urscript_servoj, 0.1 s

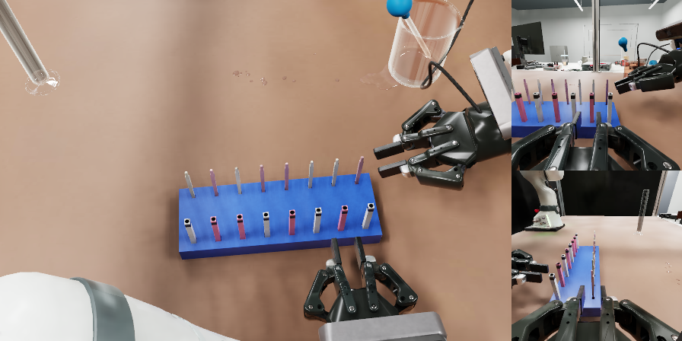R joints -2 33 25 -129 89 127 -160, 409 -133 79, -12 92 -37, 99 13 -1, 26. L joints -81 59 -10 -89 87 88 -147, 282 -75 65, 98 12 -16, 13 -99 0, 26. Camera 6 0 706, 52 6 -85, 5 -100 -5
servoj([-0.0384, 0.5830, 0.4301, -2.2583, 1.5510, 2.2224, -2.7867]) # right
rq_move(181) # right
servoj([-1.4109, 1.0243, -0.1763, -1.5557, 1.5256, 1.5427, -2.5729]) # left
rq_move(180) # left

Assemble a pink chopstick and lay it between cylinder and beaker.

servoj([-0.0365, 0.5968, 0.4284, -2.2504, 1.5547, 2.2270, -2.7970]) # right
servoj([-1.4102, 1.0337, -0.1743, -1.5471, 1.5290, 1.5460, -2.5760]) # left
